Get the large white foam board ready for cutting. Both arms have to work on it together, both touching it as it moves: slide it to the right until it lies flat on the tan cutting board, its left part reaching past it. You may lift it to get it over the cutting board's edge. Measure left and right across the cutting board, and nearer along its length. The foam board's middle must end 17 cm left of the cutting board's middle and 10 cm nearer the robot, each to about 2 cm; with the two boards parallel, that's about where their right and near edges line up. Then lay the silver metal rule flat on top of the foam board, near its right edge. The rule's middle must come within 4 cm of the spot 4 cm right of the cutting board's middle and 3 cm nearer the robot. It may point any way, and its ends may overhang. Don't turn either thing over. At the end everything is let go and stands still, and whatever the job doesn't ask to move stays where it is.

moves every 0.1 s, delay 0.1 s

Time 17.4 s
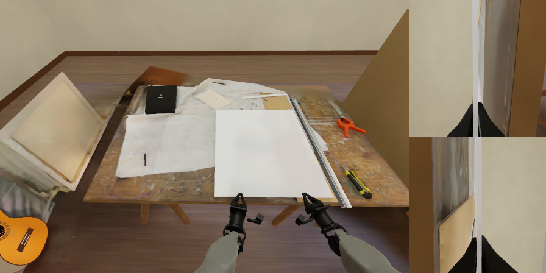C544 R607701370470502595498400502004e624634231 L538703371526502596502600497004e475648238 E500544

R507497505500499501496 L508498503
R505496504 L505498503
R504499503 L505499502500499501496e497498508
R504501503500499501496 L506500502e497498509
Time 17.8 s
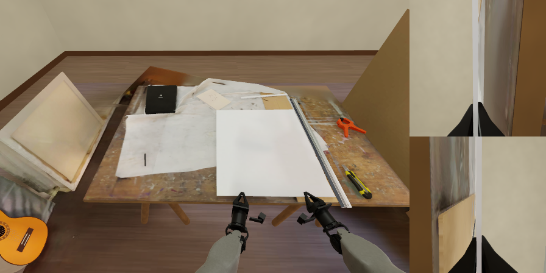C544 R609702371470503595498400502004e624634233 L540703372526502597501600497004e477647239 E500544

R504500504 L504500504499500501496
R501498504 L501500503
R500497503
R500498502
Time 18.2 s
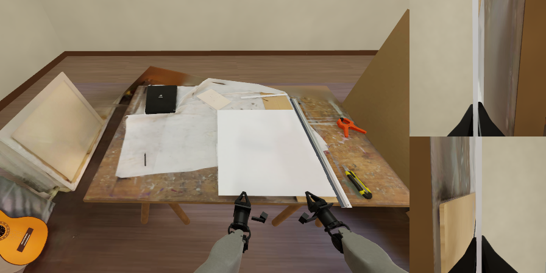C544 R611702372469503595499400502004e623634234 L542703372525503597500600497004e476646241 E500544

R500498502
R500498501
R499498501
R499498501
R499498501
R499498501
R499498501
R499498501
R499498501
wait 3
R499498500497500501514 L499499500498500501514
R499496501495500501510 L499497501495500501510
